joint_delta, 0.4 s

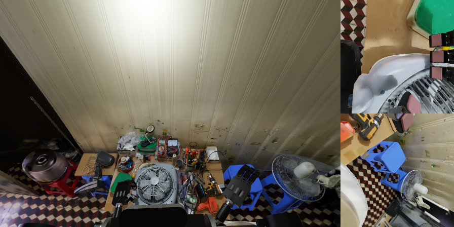R joints 95 -78 -132 -109 -91 86 63, 350 -470 397, 93 2 -37, 1 -100 -2, 117, tips -37 85 167, 68 210 227, 66 238 202, 64 257 170. L joints 92 102 71 57 40 32 142, 411 234 128, 44 -87 -21, -66 -48 58, 71, tips -25 -97 158, -14 -169 179, -17 -191 153, -21 -209 125. Camera -48 -41 1521, 69 -2 -73, -4 -100 -1

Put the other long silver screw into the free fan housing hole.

Rt499500500i500500500m499500500r500500500 L507492517504473495513506t500500500i505494505m505492506r505493504
